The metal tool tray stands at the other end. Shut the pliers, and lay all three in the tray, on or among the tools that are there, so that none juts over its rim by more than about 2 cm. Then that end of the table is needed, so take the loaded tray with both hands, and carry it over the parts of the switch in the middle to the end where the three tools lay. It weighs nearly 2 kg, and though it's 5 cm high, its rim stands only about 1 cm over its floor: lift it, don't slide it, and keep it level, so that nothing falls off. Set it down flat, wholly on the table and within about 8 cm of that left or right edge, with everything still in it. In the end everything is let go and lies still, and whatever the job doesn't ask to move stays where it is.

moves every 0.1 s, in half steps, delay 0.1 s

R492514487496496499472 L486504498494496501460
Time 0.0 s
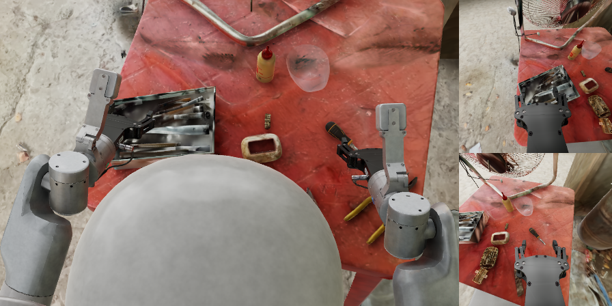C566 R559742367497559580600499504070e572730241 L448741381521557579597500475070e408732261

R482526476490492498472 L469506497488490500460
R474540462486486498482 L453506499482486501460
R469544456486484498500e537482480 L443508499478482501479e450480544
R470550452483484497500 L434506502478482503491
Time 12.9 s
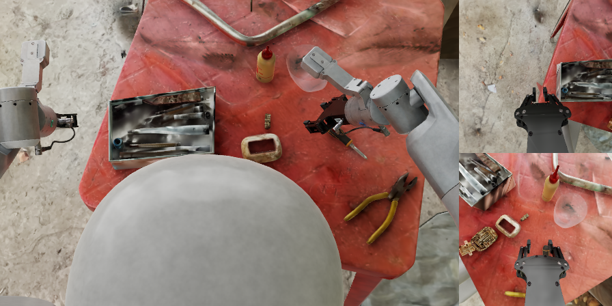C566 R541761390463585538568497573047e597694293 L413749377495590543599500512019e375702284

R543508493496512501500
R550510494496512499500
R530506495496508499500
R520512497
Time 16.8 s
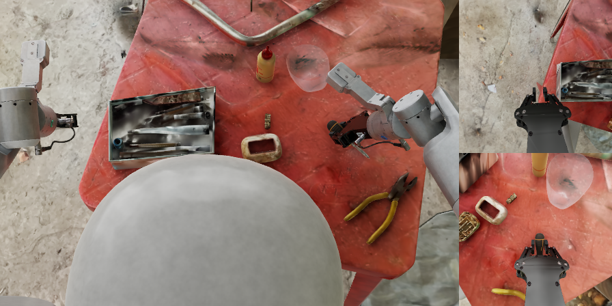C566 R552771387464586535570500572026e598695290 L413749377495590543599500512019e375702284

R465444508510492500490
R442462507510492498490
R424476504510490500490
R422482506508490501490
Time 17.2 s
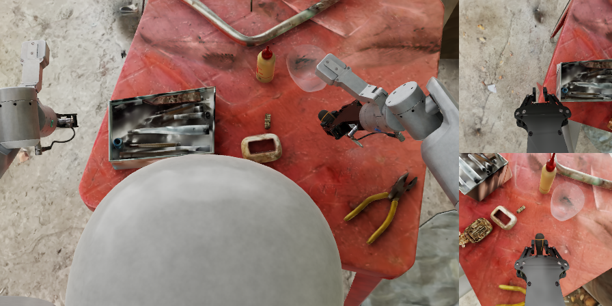C566 R545762388462584539565494576026e599693291 L413749377495590543599500512019e375702284

R422490504506492501490
R420492504508492501490
R419492502508490501490
R421492502508490501490
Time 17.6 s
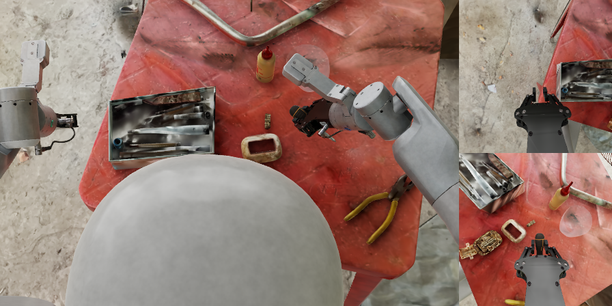C566 R530760389460582541561490579026e595696294 L413749377495590543599500512019e375702284

R421492502508492499490
R421494500508492499490
R419494501508490501490
R421494502506490501490
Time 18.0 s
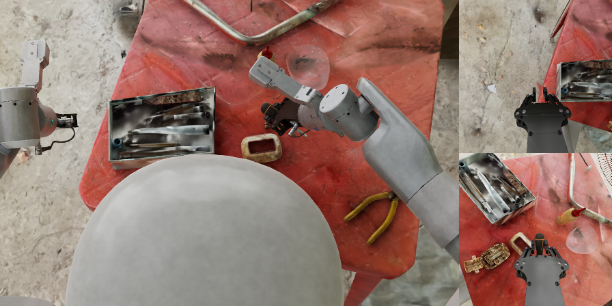C566 R515758390459580544556485581026e589699298 L413749377495590543599500512019e375702284

R421492502506492501490
R422490504508492501490e456520517
R422492504508492501490e454518517
R421494500506492501490
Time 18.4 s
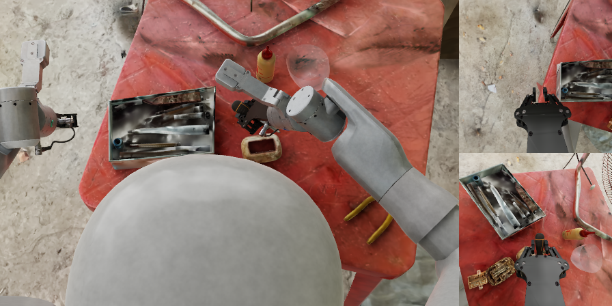C566 R500757391456578545551480584026e581701301 L413749377495590543599500512019e375702284

R424494504508492499490
R422490504508492499490
R422490504508492501490
R422490504508492501490
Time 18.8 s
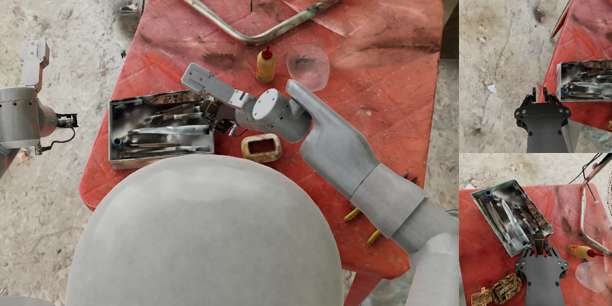C566 R485757392454576547547476585026e572703305 L413749377495590543599500512019e375702284

R424492504508492501490
R422490504508492501490
R424490504508492499490
R421488502508492499490
